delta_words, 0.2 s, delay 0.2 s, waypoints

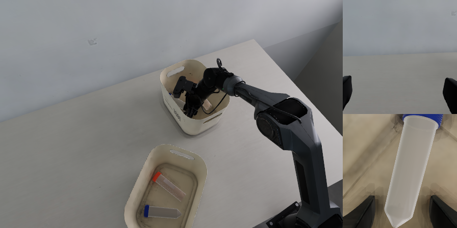R 67 735 459, -32 94 10, 34 2 94, 59. L -250 489 -98, -46 10 89, 89 10 45, 99. Camera 754, 0 86 50, 100 0 0

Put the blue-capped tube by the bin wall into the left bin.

R left 8 down 2 away 10 tipaway 1 tipleft 3 close 29 L right 0
